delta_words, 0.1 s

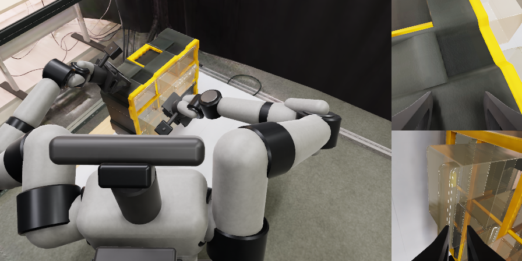R -80 770 669, -39 84 39, -74 -53 41, 15. L -236 678 749, 59 65 49, 63 2 -78, 46. Camera 1004, 0 78 62, 100 0 0

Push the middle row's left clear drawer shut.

R right 19 down 39 near 11 tipaway 9 ccw 1 tipleft 10 open 1 L left 4 down 16 near 5 tipnear 2 tipleft 1 open 1
